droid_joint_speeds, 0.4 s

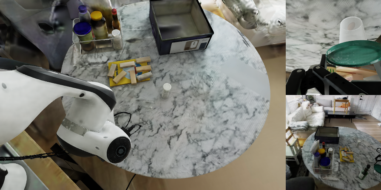R joints -51 12 20 -148 46 128 -157, 350 -63 65, 6 67 -74, -100 8 0, 87. Camera 300 -388 774, 35 29 -89, 64 -77 1

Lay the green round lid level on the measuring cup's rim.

[0.00, 0.06, 0.00, 0.02, 0.00, 0.04, -0.02, 0.00]
